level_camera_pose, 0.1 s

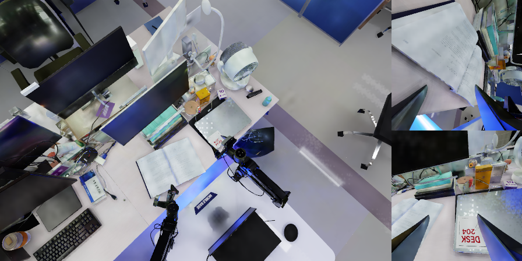R 132 1244 318, -69 24 68, 72 16 67, 87. L -151 1317 31, -17 57 80, 28 -75 60, 87. Camera 1373, 0 95 30, 100 0 0
R533811330431524568572516567087 L462829258483557580528425560087

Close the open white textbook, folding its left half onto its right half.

L461830260481555581514420558087
